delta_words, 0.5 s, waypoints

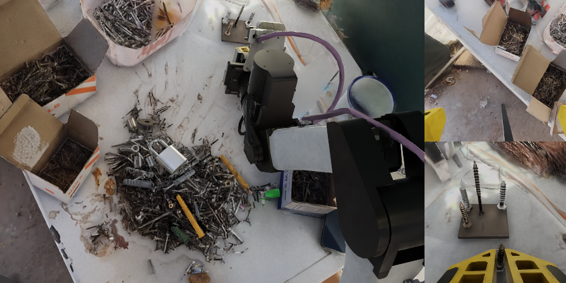R 214 688 437, 3 43 90, 100 -5 -1, 6. L -272 390 368, 13 86 50, 97 1 -26, 94. Camera 718, 20 92 35, 98 -21 0

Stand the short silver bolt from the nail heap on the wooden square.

R left 3 up 27 away 12 tipaway 5 tipleft 2 close 6 L right 0 open 1
